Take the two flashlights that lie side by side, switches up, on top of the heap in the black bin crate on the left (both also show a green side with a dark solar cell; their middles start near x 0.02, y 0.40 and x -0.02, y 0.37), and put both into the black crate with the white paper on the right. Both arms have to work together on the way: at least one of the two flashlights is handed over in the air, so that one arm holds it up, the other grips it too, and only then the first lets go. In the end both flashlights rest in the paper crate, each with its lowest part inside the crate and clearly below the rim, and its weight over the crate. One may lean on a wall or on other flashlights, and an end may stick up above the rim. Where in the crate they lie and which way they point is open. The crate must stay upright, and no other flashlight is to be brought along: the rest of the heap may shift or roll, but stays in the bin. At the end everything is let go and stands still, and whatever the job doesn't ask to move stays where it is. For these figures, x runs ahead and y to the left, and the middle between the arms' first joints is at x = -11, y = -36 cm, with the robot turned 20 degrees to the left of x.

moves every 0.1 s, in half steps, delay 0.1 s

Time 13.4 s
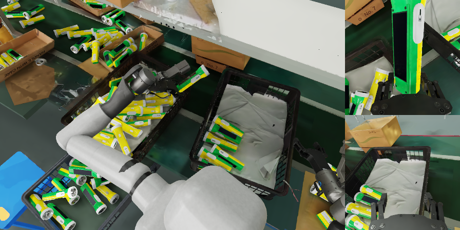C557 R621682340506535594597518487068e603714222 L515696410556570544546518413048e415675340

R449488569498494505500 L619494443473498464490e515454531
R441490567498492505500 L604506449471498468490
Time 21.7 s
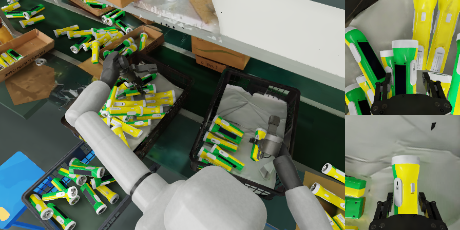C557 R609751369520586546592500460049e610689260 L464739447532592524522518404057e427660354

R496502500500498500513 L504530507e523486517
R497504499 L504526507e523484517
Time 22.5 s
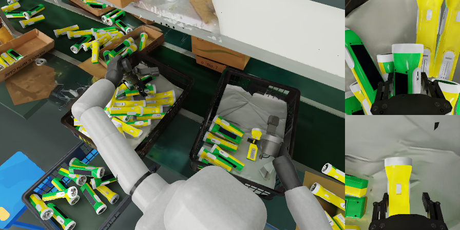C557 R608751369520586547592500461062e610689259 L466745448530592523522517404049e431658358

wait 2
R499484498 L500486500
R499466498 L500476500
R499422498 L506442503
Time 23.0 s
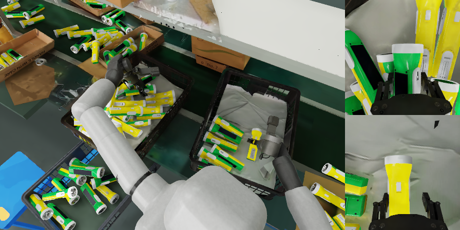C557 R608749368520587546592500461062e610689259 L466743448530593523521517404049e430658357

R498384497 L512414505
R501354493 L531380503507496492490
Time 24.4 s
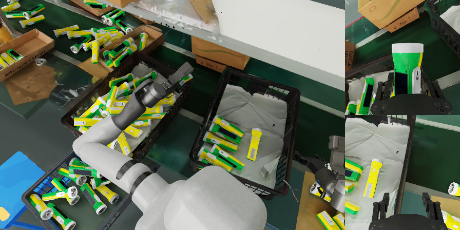C557 R629700332518564574597500477062e624674205 L517694422541553575567539436049e426694342

Re503486498 L675484485484482479490e667528606
Re503484496 L689490498475484480490e701524601
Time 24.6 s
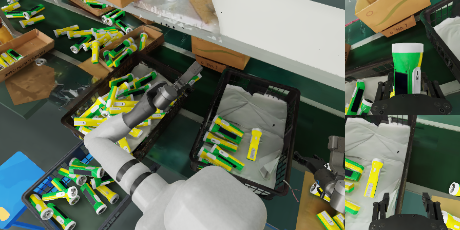C557 R629700332518564575597500477062e625674205 L528695421540553575572531439049e436696349

L703494504467488482490e714508589
L703494506463492484490e706482571
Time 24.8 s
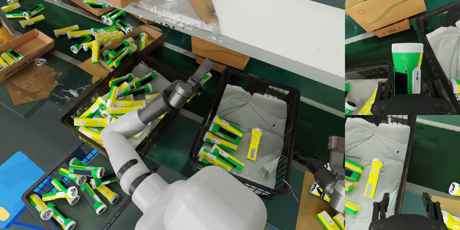C557 R629699332518564575597500477062e625673204 L545696422539560570577520440049e454698357

L681498514463492484490
L648522519464488485490
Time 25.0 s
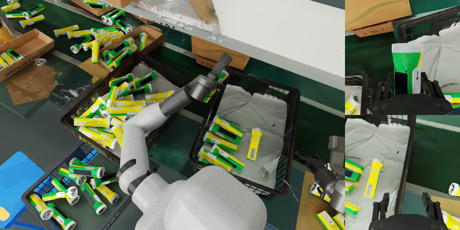C557 R629699332518564575597500477062e625673204 L559696423541565564579510440049e468697361

L633548517464486488490e618460507
L609584510464488493490e586462502
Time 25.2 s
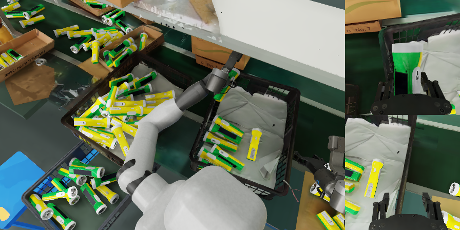C557 R629699332517564575597500477062e625673204 L574700425542570558582498443049e482694362

L585604512467486498490
Re501486497 L546630509470486503490
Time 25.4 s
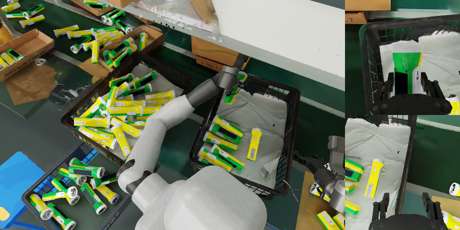C557 R629699332517564575597500477062e625672204 L584709426541576550584489447049e490691362

Re501486497 L525640500473488506490
L504640500478488505490
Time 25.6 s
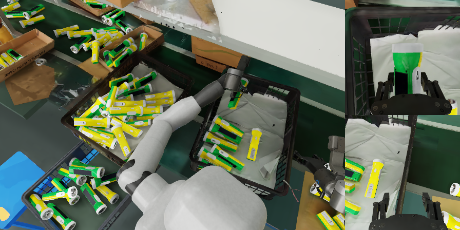C557 R629699332518564575597500477062e625671204 L589724427538582543587484454049e497691360

L503636494479490507490
L500606496485494506490
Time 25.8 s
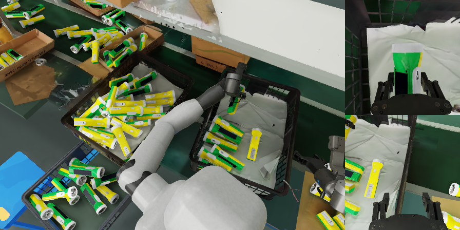C557 R629699332518564575597500477062e625671204 L589735427535585540589483457049e498691359

L501576497490496503490
L502546499
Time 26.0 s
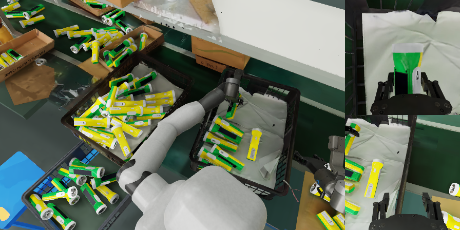C557 R629699332518564575597500477062e625671204 L589745427533587536590483460049e501692358

L503536496
L503520496
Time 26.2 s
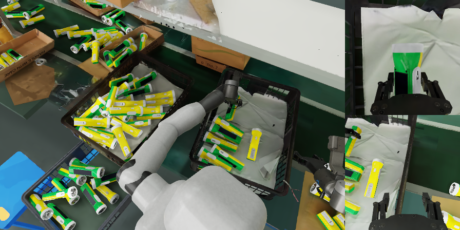C557 R629699332518564575597500477062e625671204 L589749427533587536590482460049e501692358

L500512496
L503504496
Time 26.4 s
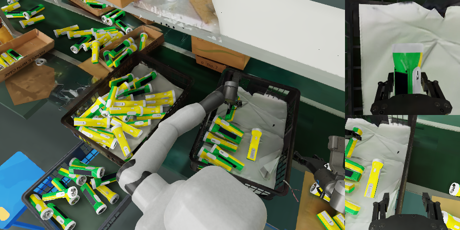C557 R629699332518564575597500477062e625671204 L589750427533588535590482461049e502692357

L503504496
L503502496
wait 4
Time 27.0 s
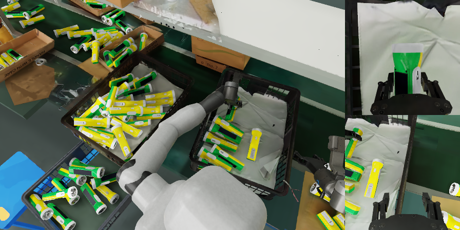C557 R629699332518564575597500477062e625671204 L589751427533588535590482460048e502692357

hold
L500510500
L500522500
L499520498499500503515
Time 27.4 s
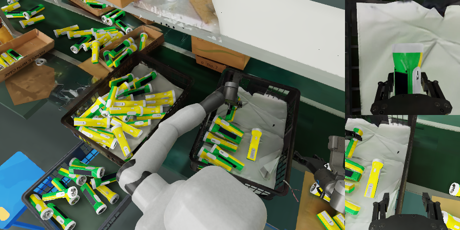C557 R629699332518564575597500477062e625671204 L589751427533587535590482460048e502692357

L497510499499500503515
L496492497500500500513
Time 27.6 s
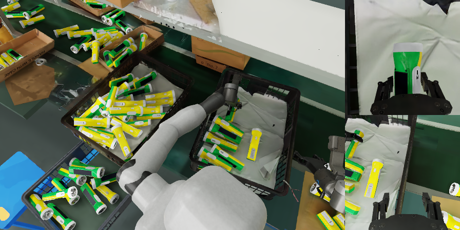C557 R629699332518564575597500477062e625671204 L589754426532588535590482461054e502693357

L493480495
L486464492
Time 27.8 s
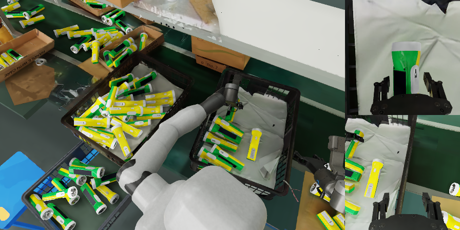C557 R629699332518564575597500477062e625671204 L589752426533588535590482460062e502693357

L483454489503500501500
L488416495515498498500
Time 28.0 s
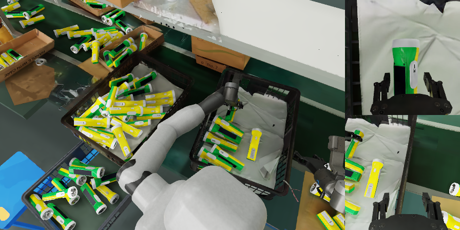C557 R629699332518564575597500477062e625671204 L588748424532588535590483460062e500694357

L495388498526496497500
L501380502528496496500
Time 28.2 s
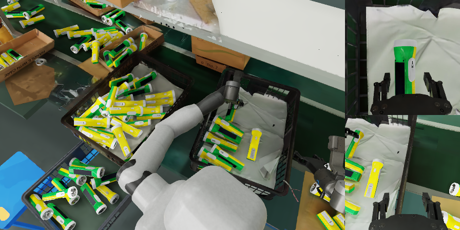C557 R629699332518564575597500477062e625671204 L587739424531585542591486461062e497695358

L501388502526496497500
L499420503518498499500
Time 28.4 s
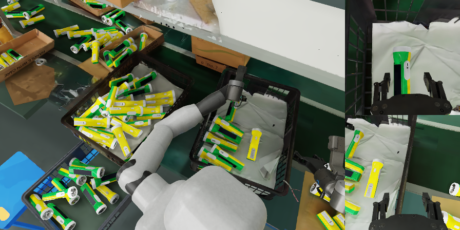C557 R629699332518564575597500477062e625671204 L587726424531580552591490461062e496695358

L500444504512500498500
L497476506506498499500
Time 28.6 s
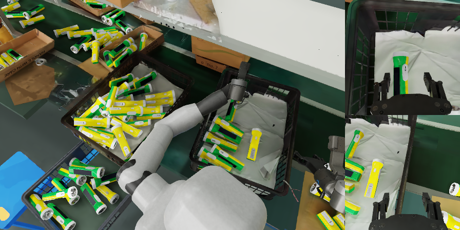C557 R629699332518564575597500477062e625671204 L587720423532577555591491460062e496695358

L497490506
L496496505
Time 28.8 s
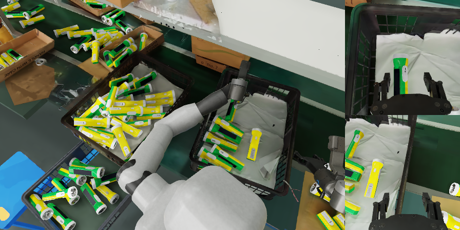C557 R629699332518564575597500477062e625671204 L587719424532576556591491461062e496695358

L497496504
L497496504
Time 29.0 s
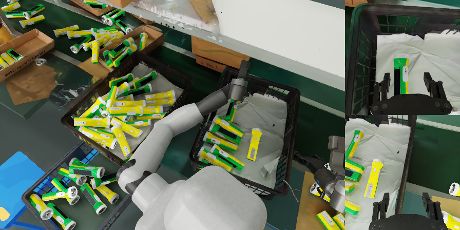C557 R629699332518564575597500477062e625671204 L587719424532576556592491461062e496695358

L497496504
hold
hold
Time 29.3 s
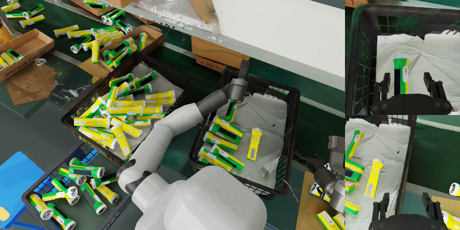C557 R629699332518564575597500477062e625671204 L587719424532576556592491461062e496694358

hold
hold
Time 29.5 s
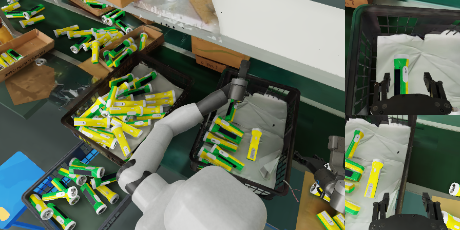C557 R629699332518564575597500477062e625671204 L587718424532576556592491461062e496694358

hold
hold
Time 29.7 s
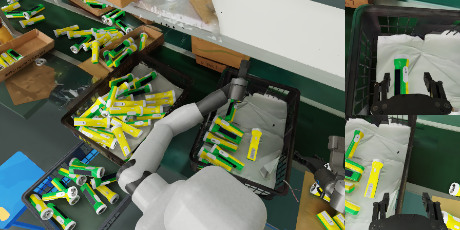C557 R629699332518564575597500477062e625671204 L587718424532576556592491461062e496694359

hold
hold
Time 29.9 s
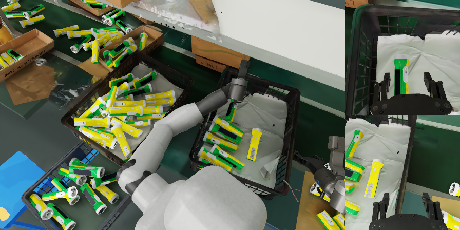C557 R629699332518564575597500477062e625671204 L587718424532576556592491461062e496694359

hold
hold
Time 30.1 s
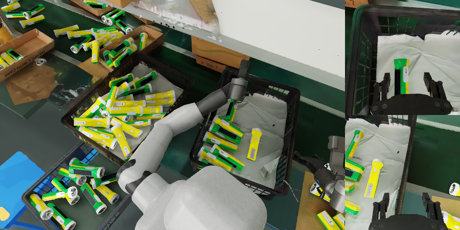C557 R629699332518564575597500477062e625671204 L587718424532576556592491461062e496694359

hold
hold
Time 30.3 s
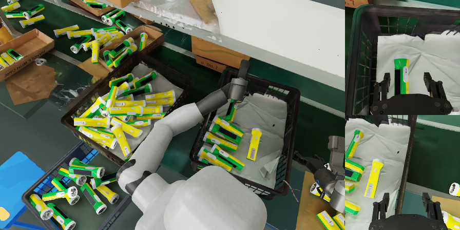C557 R629699332518564575597500477062e625671204 L587718424532576556592491461062e496694359

done
